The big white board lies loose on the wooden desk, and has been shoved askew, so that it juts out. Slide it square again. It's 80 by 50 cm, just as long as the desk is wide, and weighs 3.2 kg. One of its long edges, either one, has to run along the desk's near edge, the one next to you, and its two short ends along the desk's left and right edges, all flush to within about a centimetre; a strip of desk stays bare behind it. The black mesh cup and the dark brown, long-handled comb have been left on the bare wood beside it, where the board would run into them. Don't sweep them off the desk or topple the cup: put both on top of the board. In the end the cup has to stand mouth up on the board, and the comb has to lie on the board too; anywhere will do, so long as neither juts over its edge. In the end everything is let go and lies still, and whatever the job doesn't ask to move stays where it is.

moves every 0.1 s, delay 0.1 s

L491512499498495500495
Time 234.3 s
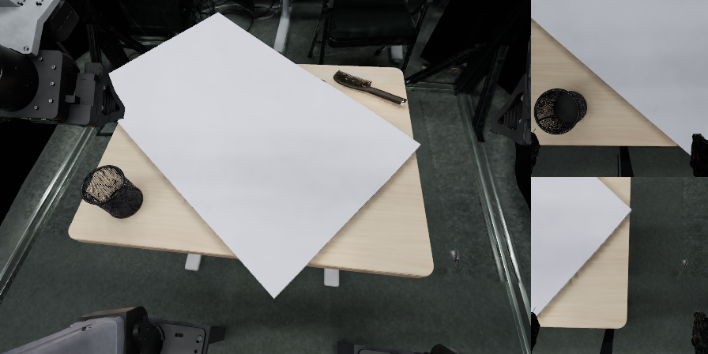C562 R575560298504589546599501490094 L438561310506589545599499489094

L481524498496491499495
L483522498497492499500
L479519499499489500493
L478518501500488500493
L473525499499485500500
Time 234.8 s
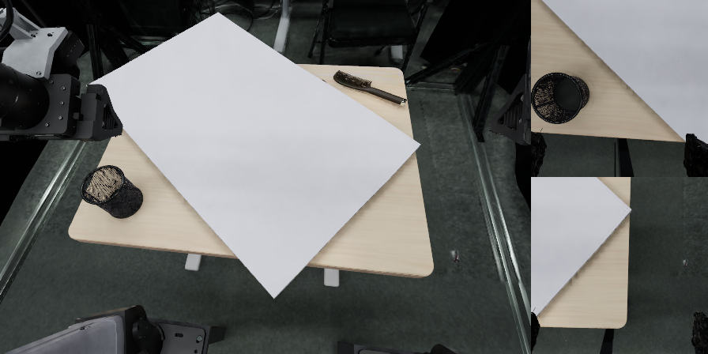C562 R575560298504589546599501490094 L434570309504592538600497496085

L469528499498484500492
L469528500499484500492
L469528501499484501500
L469529501498483501492
L468531501497483501492
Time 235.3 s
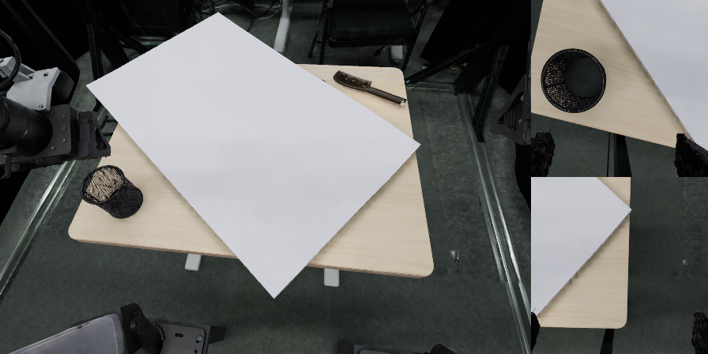C562 R575560298504589546599501490094 L423584307499595531599496516074

L468533502496483500500
L467536501495483500492
L469534501496484500493
L472529501497486501500
L476524501497488501500
